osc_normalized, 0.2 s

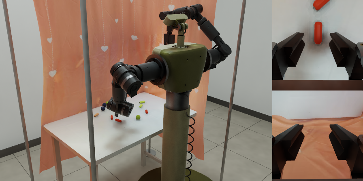R 452 -394 356, -1 1 -100, 100 1 -1, 41. L 401 135 66, 17 5 -98, 26 -97 -1, 41. Camera -988 1149 863, 72 -60 -34, -64 -77 0

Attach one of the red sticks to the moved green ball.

[-0.001, 0.001, -0.006, -0.005, 0.002, 0.008, -0.11, 0.000, 0.000, 0.000, 0.000, 0.000, 0.000, -0.13]
